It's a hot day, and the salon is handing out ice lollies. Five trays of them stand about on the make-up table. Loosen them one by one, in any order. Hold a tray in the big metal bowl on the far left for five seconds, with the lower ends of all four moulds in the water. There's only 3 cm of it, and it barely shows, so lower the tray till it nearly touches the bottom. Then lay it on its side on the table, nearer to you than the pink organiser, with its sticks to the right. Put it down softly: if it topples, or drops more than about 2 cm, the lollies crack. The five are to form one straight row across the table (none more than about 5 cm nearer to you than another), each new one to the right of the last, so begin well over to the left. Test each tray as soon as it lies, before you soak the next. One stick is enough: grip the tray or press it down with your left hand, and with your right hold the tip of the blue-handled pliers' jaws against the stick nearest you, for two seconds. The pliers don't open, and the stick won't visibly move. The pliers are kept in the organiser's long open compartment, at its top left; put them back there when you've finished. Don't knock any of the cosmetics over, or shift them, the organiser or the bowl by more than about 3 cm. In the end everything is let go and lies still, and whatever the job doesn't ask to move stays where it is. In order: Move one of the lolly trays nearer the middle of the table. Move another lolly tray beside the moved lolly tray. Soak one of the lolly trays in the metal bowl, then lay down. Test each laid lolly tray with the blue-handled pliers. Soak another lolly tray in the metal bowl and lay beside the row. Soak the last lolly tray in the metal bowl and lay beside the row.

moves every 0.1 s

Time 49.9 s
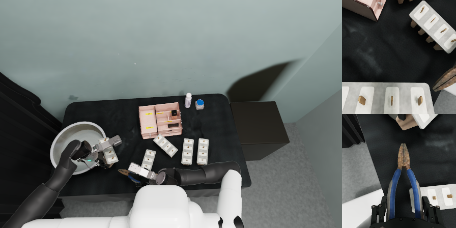C562 R454763290442579520535502594065e569730289 L406763313513599507550500413061e365690236

R497504472500490497490e492484514 L508507480497510505490
R497504466500488496490 L510508475496511506490
R497513475500491495490 L505512475497512507490
R497524479499493494490 L503517473497513508490
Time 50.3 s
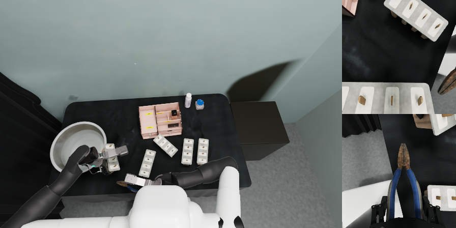C562 R453768278445583511521501598065e564726293 L408766304503600502533501406061e365689235

R498522486499496495490e489490509 L500515478497510506490
R499525492499498496490e491489509 L497518478497510506490
R500530502501499495490 L490523477497512509490
R500526502500500495490 L494521478497510506490
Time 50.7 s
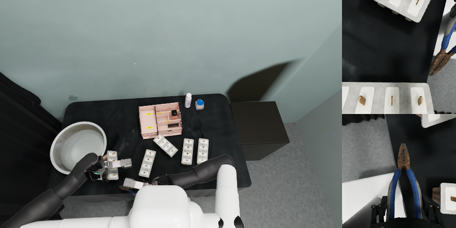C562 R453779275451587509519501598065e561725295 L406773297493600500519501402061e365687234

R499511499 L493522480498509505490
R498501499e496492505 L487525481498510507490
R498499500e497489507 L489523481497508506490
R498498502 L490520488498505503490
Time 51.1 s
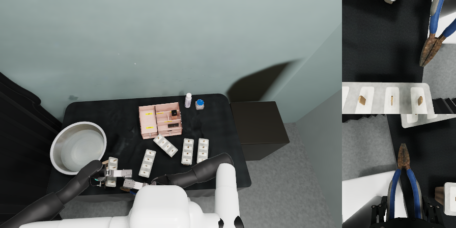C562 R453782275453588508519501598065e560723296 L401782290485599500505500400061e365685233

R498498501 L490519493499503501490
R498498501 L489517495
R498498501 L492511496
L494509497
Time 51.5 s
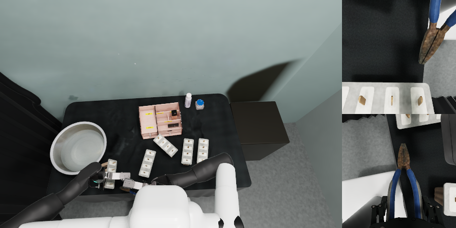C562 R453782275452588508518501598065e559722296 L398788289484599500503500400061e365685233

Re498492504 L494509498
Re499491505 L495508499
L496508499
L497508499
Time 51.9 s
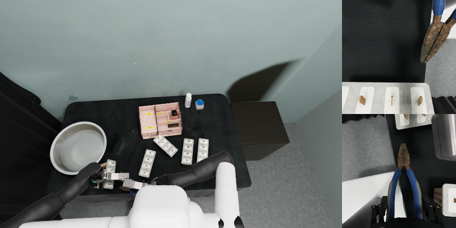C562 R453781275452587509519501598065e559721297 L396791289484599500503500400061e365685233

L496508499
L496507499
L498505499
L500503499
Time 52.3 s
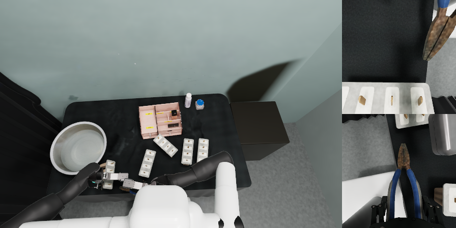C562 R453782275452587508519501598065e559721297 L394792289484599499503500400061e365686234

L501502499
L501501499
L501501498
L501501499
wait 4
L500503499
L500506499
L502507500
